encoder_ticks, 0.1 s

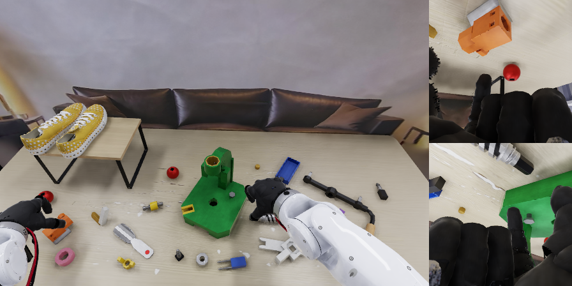R joints -82 -50 53 -105 -62 10 23, 445 -127 81, -1 36 -93, -99 10 4, 39, tips -50 -120 198, -28 -166 199, -42 -128 96, -29 -131 86, -8 -124 83. L joints 119 -44 -95 -107 38 34 -4, 398 447 88, 42 -34 -84, 60 80 -2, 52, tips -32 118 205, -19 180 192, -28 134 93, -16 135 89, 2 128 78. Camera 83 -17 686, 72 1 -69, 1 -100 -1
1116,1483,2651,848,1346,2165,2307,39,-50,-120,198,-28,-166,199,-42,-128,96,-29,-131,86,-8,-124,83,3406,1547,961,830,2485,2437,2000,52,-32,118,205,-19,180,192,-28,134,93,-16,135,89,2,128,78

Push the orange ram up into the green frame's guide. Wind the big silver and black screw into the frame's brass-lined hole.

1127,1484,2637,848,1322,2167,2325,38,-50,-120,198,-28,-166,199,-42,-128,96,-29,-131,86,-8,-124,83,3397,1555,966,846,2494,2452,1991,52,-32,118,205,-19,180,192,-28,134,93,-16,135,89,2,128,78
